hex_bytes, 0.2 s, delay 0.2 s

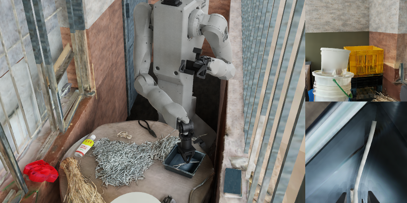R 183 1312 1355, 6 98 -16, 34 -18 -93, 20. L 175 828 1466, -46 -23 -86, -88 0 47, 89. Camera 1336, 0 56 83, 100 0 0

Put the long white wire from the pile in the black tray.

7F47FD5EA70D7D87C8C5B800800800800800800028
